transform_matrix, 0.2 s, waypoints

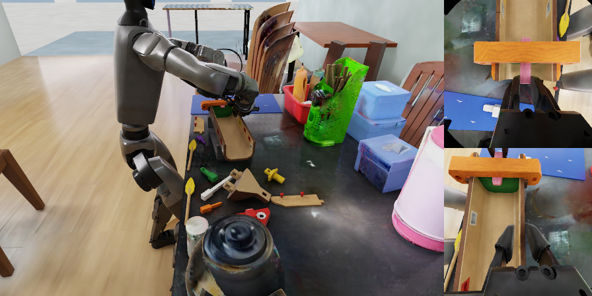R 272 -103 99, 13 65 -75, 98 -21 -2, 20. L 264 47 97, -12 -50 -86, -98 22 1, 16. Camera -124 -886 519, 33 78 -54, 92 -39 0
right matrix: 0.168 0.978 0.127 0.272 0.730 -0.210 0.651 -0.103 0.663 -0.016 -0.748 0.099; gripper: 0.020
left matrix: -0.183 -0.975 -0.125 0.264 -0.836 0.221 -0.503 0.047 0.518 0.012 -0.855 0.097; gripper: 0.016

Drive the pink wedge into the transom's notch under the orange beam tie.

right matrix: 0.154 0.980 0.126 0.271 0.717 -0.198 0.668 -0.112 0.680 -0.013 -0.733 0.119; gripper: 0.021
left matrix: -0.171 -0.977 -0.124 0.266 -0.842 0.210 -0.497 0.054 0.512 0.019 -0.859 0.095; gripper: 0.028
